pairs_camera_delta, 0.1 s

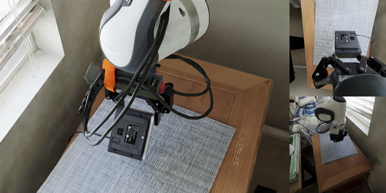R -12 46 783, 1 78 63, -93 -22 28, 79. Camera 748, 0 -60 -80

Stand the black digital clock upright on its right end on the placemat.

position x=+1 y=-9 z=-13 rotation rx=+12.9 ry=+3.7 rz=-4.1 grip=-41
